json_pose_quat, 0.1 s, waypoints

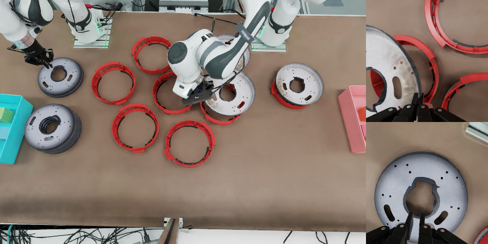R 272 -642 122, 1 0 -100, -38 93 -1, 13. L 440 114 161, -6 32 -95, 15 -93 -32, 4. Camera 881 24 1056, -33 0 -95, -1 100 0
{"right": {"position": [0.272, -0.642, 0.122], "rotation": [0.007, -0.192, 0.981, -0.003], "gripper": 0.013}, "left": {"position": [0.440, 0.114, 0.161], "rotation": [0.162, -0.983, -0.081, 0.018], "gripper": 0.004}}

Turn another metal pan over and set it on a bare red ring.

{"right": {"position": [0.274, -0.644, 0.050], "rotation": [-0.001, -0.192, 0.981, 0.000], "gripper": 0.014}, "left": {"position": [0.437, 0.108, 0.092], "rotation": [0.161, -0.983, -0.084, 0.016], "gripper": 0.000}}
